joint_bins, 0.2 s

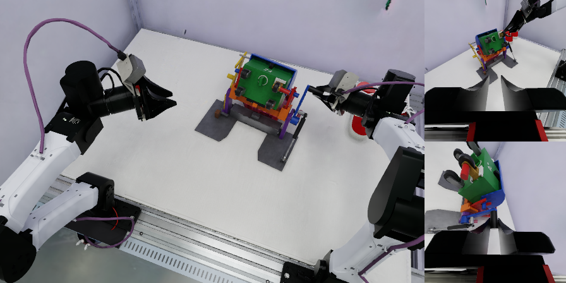R joints -1 102 69 6 -66 -58, 459 -170 197, 37 91 -19, 81 -22 54, 18. L joints 1 39 33 0 48 5, 251 183 260, 67 -74 -7, -74 -67 0, 28. Camera -153 -67 800, 50 17 -85, 33 -94 1

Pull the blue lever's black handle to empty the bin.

129 120 121 127 128 127 0 128 128 128 128 128 128 82
